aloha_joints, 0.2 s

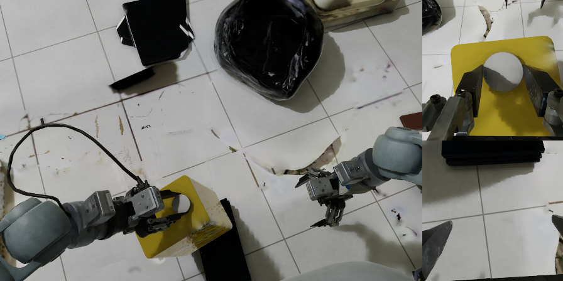R joints -35 11 -40 102 17 -3 -43, 285 -275 194, 2 48 -88, 100 -2 1, 101. L joints -3 -24 65 -120 -45 17 26, 335 14 368, 10 -75 -65, -100 -8 -6, 40. Camera 102 23 1195, 39 -12 -91, -31 -95 0
[-0.050, -0.412, 1.130, -2.096, -0.786, 0.299, 0.449, 0.39, -0.603, 0.195, -0.693, 1.779, 0.301, -0.048, -0.751, 1.00]

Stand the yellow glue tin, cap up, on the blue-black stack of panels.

[-0.027, -0.439, 1.115, -2.102, -0.775, 0.295, 0.491, 0.00, -0.603, 0.195, -0.693, 1.779, 0.301, -0.048, -0.751, 1.00]
